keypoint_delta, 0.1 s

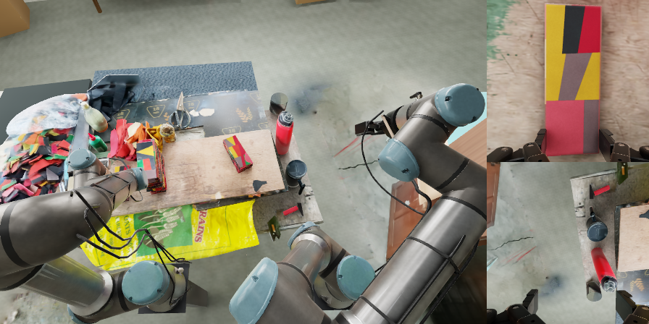R 382 622 461, -1 89 46, -100 -1 0, 87. L -522 1024 428, 0 100 0, 98 0 17, 62. Camera 1046, 0 86 50, 100 0 0

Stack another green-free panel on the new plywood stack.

R500500500504500500496500500 L500490500525500504475500496
